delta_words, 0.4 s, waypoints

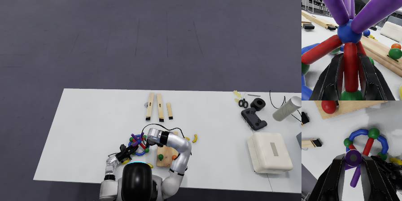R 2 1028 378, -3 95 30, -34 27 -90, 17. L -90 1132 378, 83 -1 56, 53 -33 -78, 17. Camera 1184, 0 84 54, 100 0 0

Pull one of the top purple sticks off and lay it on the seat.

R right 65 down 21 away 13 tipnear 1 cw 13 tipleft 25 close 17 L close 17
